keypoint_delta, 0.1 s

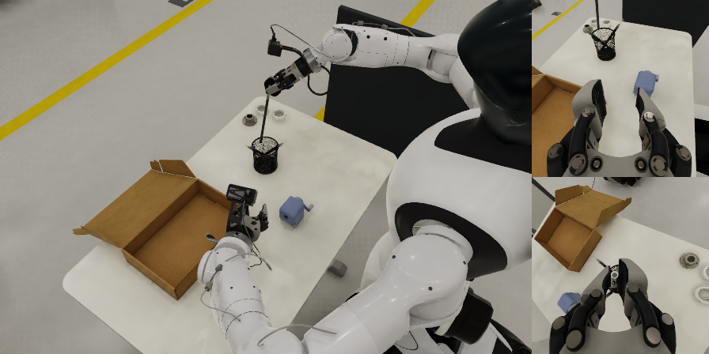R 6 848 1047, -82 53 -21, -1 36 93, 10. L -30 919 665, 27 26 93, 96 0 -28, 40. Camera 1126, 0 77 64, 100 0 0

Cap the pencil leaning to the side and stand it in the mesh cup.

R498497508500506512500498495 L500500500504500499496500501
